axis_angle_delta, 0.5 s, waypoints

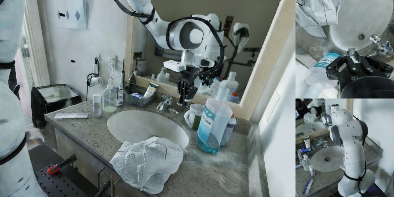R 571 -216 152, -6 -4 -100, 69 72 -7, 28. Camera -35 -369 403, 80 45 -39, 53 -84 11

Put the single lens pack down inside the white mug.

position: 7.2 -3.3 0.3; rotation: -0.62 0.01 -0.78 1.5; gripper: 0.0
